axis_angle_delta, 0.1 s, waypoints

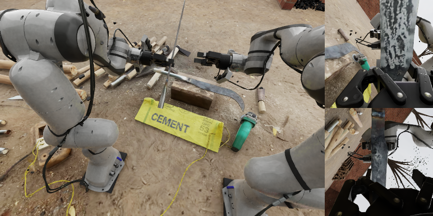R 502 -1 379, -10 99 5, -59 -10 80, 88. L 476 108 344, 1 -100 -3, -60 -3 80, 59. Camera -175 10 844, 57 13 -81, 24 -97 1

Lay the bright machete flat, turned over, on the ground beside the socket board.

right position: -0.1 -3.3 -0.9; rotation: -0.29 0.13 0.95 1.2; gripper: 8.9
left position: -0.3 4.8 2.0; rotation: -0.99 0.08 -0.12 2.8; gripper: 1.8
